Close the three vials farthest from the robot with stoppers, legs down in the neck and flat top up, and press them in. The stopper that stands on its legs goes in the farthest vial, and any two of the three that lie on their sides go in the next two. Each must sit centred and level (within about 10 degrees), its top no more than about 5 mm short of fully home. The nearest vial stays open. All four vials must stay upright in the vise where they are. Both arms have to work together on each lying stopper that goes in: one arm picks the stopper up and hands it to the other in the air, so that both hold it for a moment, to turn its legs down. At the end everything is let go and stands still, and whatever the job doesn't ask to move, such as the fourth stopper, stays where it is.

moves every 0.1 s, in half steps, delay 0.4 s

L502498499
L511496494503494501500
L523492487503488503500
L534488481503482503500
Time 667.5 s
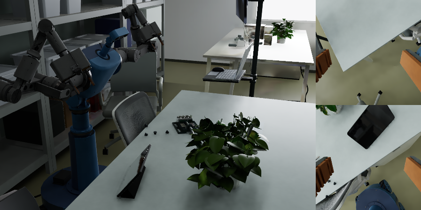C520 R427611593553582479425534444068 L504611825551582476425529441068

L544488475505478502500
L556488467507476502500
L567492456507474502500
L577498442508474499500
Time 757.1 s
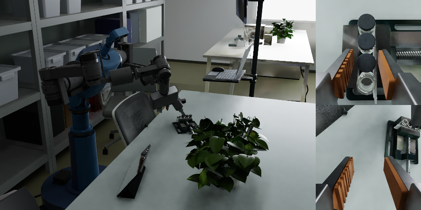C520 R509662667501580561592475531028 L539688716552585509518500402024

L500478500
L502484499500500500482
L500496500500500500482
hold
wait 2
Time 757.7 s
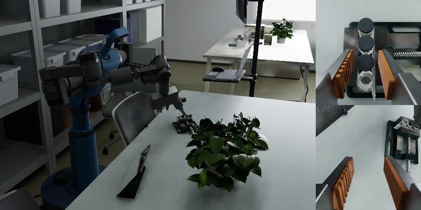C520 R509662667501580561592475531028 L539686715552585509518499402016

hold
L500504500
L500506500
L500506500
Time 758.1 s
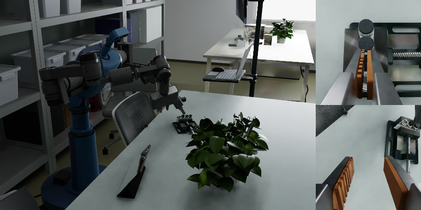C520 R509662667501580561592475531028 L539686715552585509518499402003

L500506500
L500504500
L500504500
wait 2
L500492500500500500524
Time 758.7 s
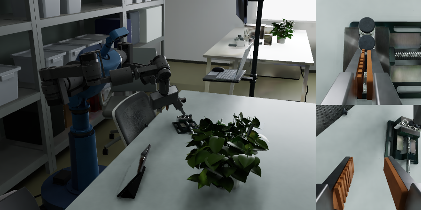C520 R509662667501579561592475531028 L539687716552585509518500402003

L498484501500500500524
L493476498500500500506
L486472497
L482476496
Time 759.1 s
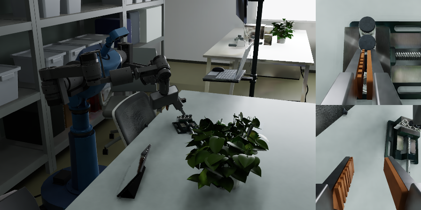C520 R509662667501579561592475531028 L539687716552585509518500402012

L477480496
L486490497
L497496499
hold
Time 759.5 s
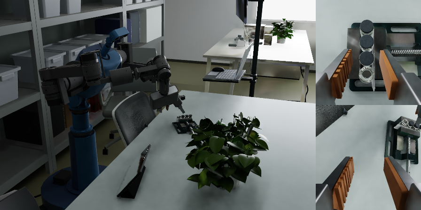C520 R509662667501579561592475531028 L537682715552585509518500402026

hold
hold
hold
hold
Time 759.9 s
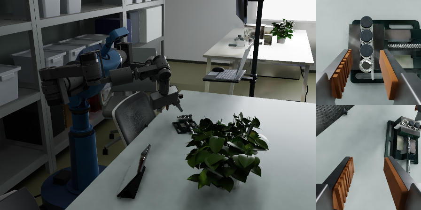C520 R509662667501579561592475531028 L535680715552585509518499402026

hold
hold
hold
hold
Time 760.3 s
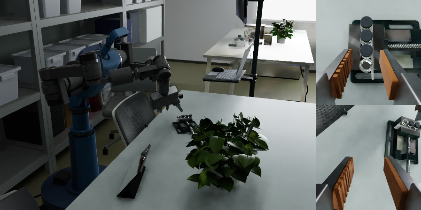C520 R509662667501579561592475531028 L535680715552585509518499402026

hold
hold
hold
hold
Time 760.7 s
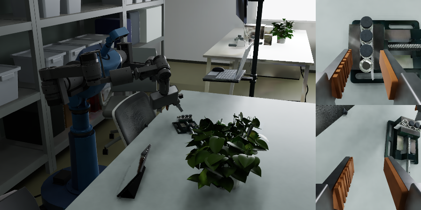C520 R509662667501579561592475531028 L535680715552585509518499402026

done
